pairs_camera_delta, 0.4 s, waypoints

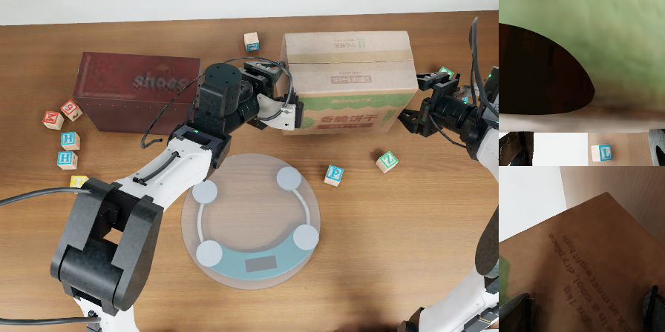R 297 -142 875, -63 -46 63, -4 82 57, 67. L 56 -155 846, 64 -51 57, 3 76 65, 68. Camera 895, 0 -36 -93

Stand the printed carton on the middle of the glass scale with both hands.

R: position x=-88 y=+89 z=-94 rotation rx=+3.6 ry=-8.9 rz=-7.9 grip=+1 | L: position x=-2 y=+115 z=-95 rotation rx=+2.6 ry=+7.4 rz=+8.3 grip=+1
